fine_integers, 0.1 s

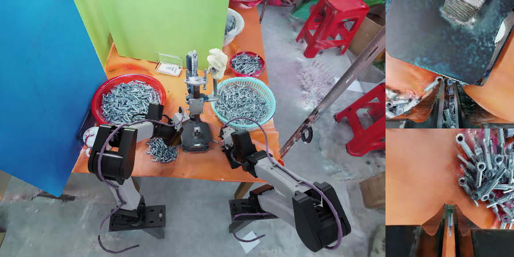R 207 -155 24, 54 23 -81, 44 -90 3, 6. L 313 60 27, 20 -68 -70, -90 -42 15, 12. Camera -154 24 894, 52 -3 -85, -7 -100 -1
20683,-15487,2386,-28125,-6640,-9164,612,31281,5955,2687,21450,-12771,7607,1217

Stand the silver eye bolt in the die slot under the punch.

20692,-15491,2403,-28133,-6635,-9184,0,31282,5955,2685,21455,-12770,7606,1003
